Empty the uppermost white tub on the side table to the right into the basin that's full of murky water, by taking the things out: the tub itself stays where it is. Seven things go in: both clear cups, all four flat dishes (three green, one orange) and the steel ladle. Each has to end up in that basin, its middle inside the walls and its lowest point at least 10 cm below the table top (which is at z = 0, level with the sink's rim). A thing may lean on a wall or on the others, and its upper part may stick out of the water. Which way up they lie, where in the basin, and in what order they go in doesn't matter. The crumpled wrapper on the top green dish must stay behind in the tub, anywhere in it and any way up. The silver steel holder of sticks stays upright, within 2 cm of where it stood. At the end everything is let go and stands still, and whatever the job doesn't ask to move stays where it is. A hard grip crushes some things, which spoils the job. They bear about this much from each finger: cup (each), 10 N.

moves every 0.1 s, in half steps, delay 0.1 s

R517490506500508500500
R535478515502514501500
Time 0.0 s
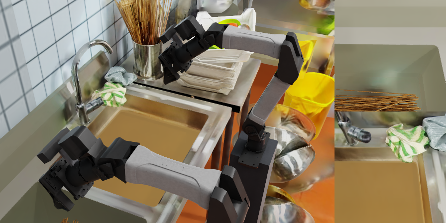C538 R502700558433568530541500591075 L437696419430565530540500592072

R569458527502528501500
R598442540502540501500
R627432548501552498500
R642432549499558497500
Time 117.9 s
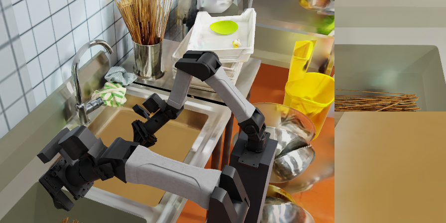C538 R468775543426561473544575549028 L437696419430565530540500592072

R568376531528510457500
R579386533528510451500
R587384542533512450500
R595380549537512450500
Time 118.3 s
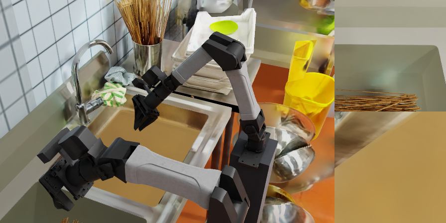C538 R473749549432572485553562558028 L437696419430565530540500592072

R608384560540514449500
R617390570541514447500
R628398576543514445500
R637402586543516445500
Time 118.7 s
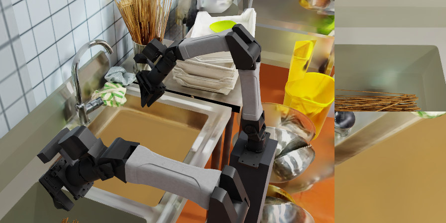C538 R481727557445584504565540565028 L437696419430565530540500592072

R643404592547518447500
R644400595549516447500
R644400597549516447500
R642398600549514447500
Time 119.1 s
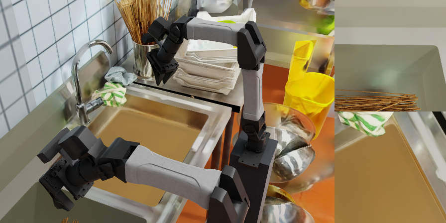C538 R496711570464590526576512564028 L437696419430565530540500592072

R644404607548514449500
R642412613547514447500
R637428620543514445500
R631434626541512445500
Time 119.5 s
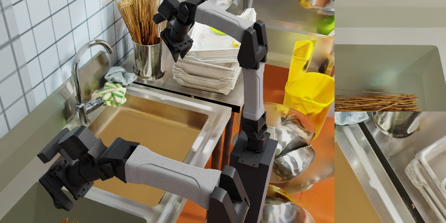C538 R513695587483585549580483557028 L437696419430565530540500592072

R623450636536512443500
R617456640533510444500
R608464648531508445500
R603468650527508448500
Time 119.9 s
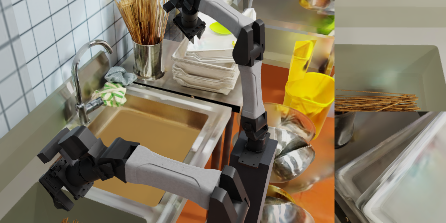C538 R530687607506577564577456546028 L437696419430565530540500592072

R591472659528506451500
R586476663527506455500
R575480651524504458500
R566480641523504461500
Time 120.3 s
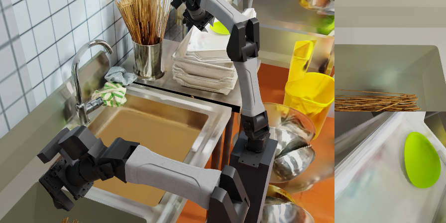C538 R544686630524567570567436538028 L437696419430565530540500592072

R553480611518504468500
R541478585516502474500
R528480553513502481500
R520482528509502488500
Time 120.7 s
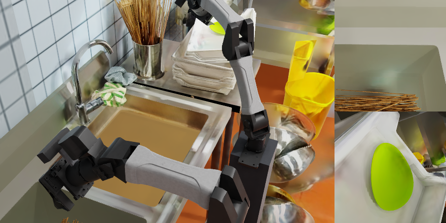C538 R551686646533559574558425533028 L437696419430565530540500592072

R513484517507502492500
R512488513506504494500
R512494513505504493500
R511496510504504495500
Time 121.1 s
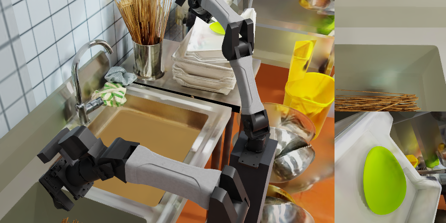C538 R552685648534556575556423532028 L437696419430565530540500592072

R509498510503504497500
R508498507
R505498504
hold
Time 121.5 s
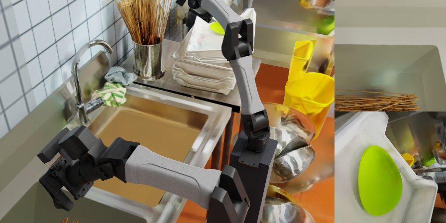C538 R553684649536555575555422530028 L437696419430565530540500592072

hold
hold
hold
R494508511501492504500
R490514522501484509500
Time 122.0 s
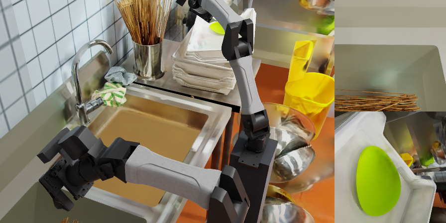C538 R553684650537554576555422529028 L437696419430565530540500592072

R482530544500468517500
R474532559499456525500
R468524569505446534500
R458514576510440538500
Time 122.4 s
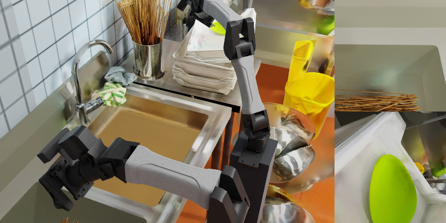C538 R553694656526559577555426539028 L437696419430565530540500592072

R460520564510446531500
R464524553509454527500
R471526534508466518500
R478524520508476513500
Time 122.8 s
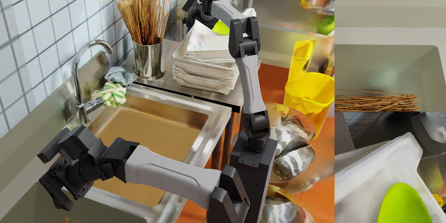C538 R552702666502560580556433549028 L437696419430565530540500592072

R485516512507484509500
R491510507508488507500
R497498508508492507500
R504496508506494506500
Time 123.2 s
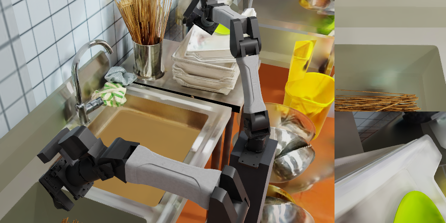C538 R551709669496560580554434552028 L437696419430565530540500592072

R507490505506494506500
R506494502505494504500
R501498496503494503500
R496494492501494503500
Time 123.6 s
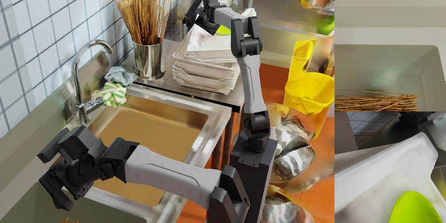C538 R553710671496558582555433550028 L437696419430565530540500592072

R495492492501494504500
R495492490499494504500
R495492490
R497492490
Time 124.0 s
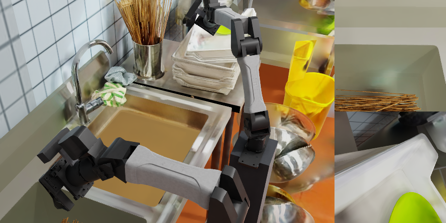C538 R553710671495557582555433550028 L437696419430565530540500592072

R497492490
R497492490
R498494493
R499494496
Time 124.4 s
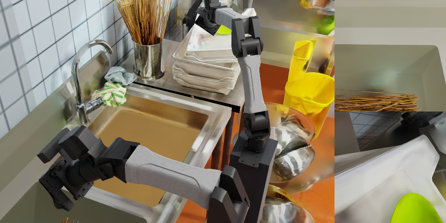C538 R553710670492557582555434552028 L437696419430565530540500592072

R501498496
hold
R501502496
R501502498
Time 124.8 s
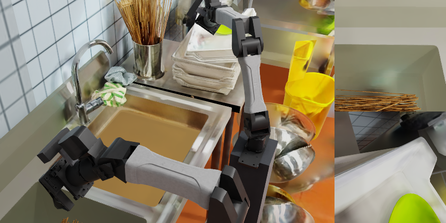C538 R553709670492557582555434551028 L437696419430565530540500592072

hold
hold
hold
hold
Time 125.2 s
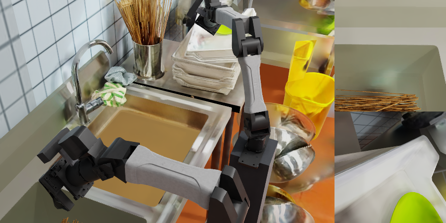C538 R553709670492558581555434552028 L437696419430565530540500592072

hold
R504498501
R509496503
R515496505
R521496507
R523496506
R521494507
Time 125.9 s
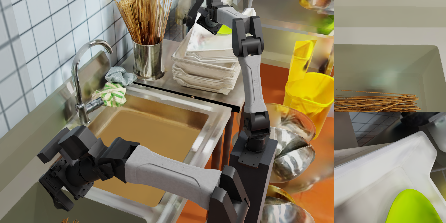C538 R555709670493558581555434552028 L437696419430565530540500592072

R513494505
R505494504
R501492503
R501492503
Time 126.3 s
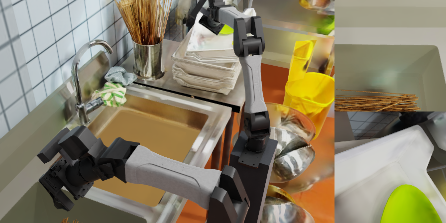C538 R557709671493558581555435552028 L437696419430565530540500592072

R501492503
R501492503
R501492503
R501494503
R501494503
R501494503
R501492503
R501492503
R501494503
R501494503502502501472
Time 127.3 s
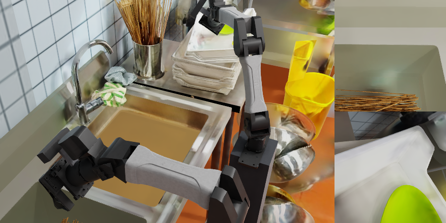C538 R557709671492558581555435553028 L437696419430565530540500592072

R501494503503502499472
R501494503502502501486
R499502502502502501494
R500516500498502499495
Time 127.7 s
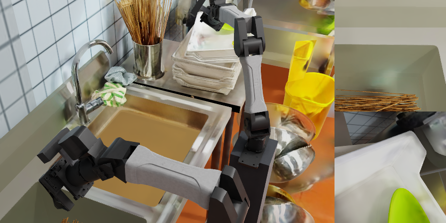C538 R557706671491556582555434551005 L437696419430565530540500592072

R501522498
R501522498
R501502498
R501482498
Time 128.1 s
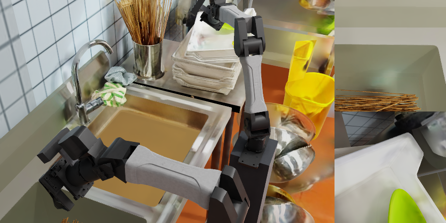C538 R557706671491556583555433551004 L437696419430565530540500592072

R499450496
R498424493
R495438492492500499500
R493462489490500498500
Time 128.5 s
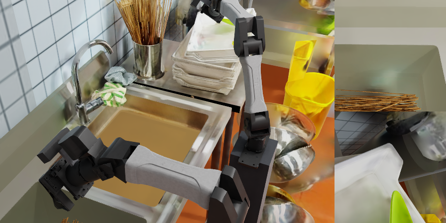C538 R557693672491553584555432548002 L437696419430565530540500592072

R495506490486500497500
R495536490482500496498
R496546494484500496498
R494536498488500498498
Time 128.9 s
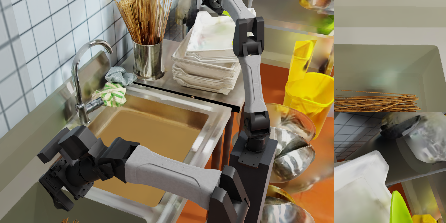C538 R557688670492554584555433549002 L437696419430565530540500592072

R494520500494500498498
R493512502
R494510504
R499508504
